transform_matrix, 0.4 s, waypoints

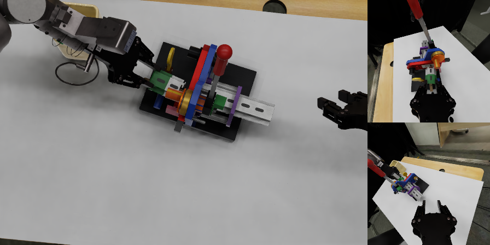R 401 -232 171, 45 55 -70, 46 -82 -35, 39. L 433 83 104, -21 -76 -62, -95 30 -5, 25. Camera 149 -7 1087, 20 2 -98, 10 -99 0
right matrix: 0.766 0.456 0.452 0.401 0.162 -0.819 0.551 -0.232 0.622 -0.348 -0.702 0.171; gripper: 0.039
left matrix: -0.222 -0.951 -0.214 0.433 -0.577 0.305 -0.758 0.083 0.786 -0.045 -0.617 0.104; gripper: 0.025

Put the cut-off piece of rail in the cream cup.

right matrix: 0.766 0.456 0.453 0.401 0.161 -0.819 0.551 -0.232 0.622 -0.349 -0.701 0.171; gripper: 0.040
left matrix: -0.572 -0.807 -0.143 0.450 -0.636 0.548 -0.543 0.110 0.517 -0.220 -0.827 0.150; gripper: 0.000
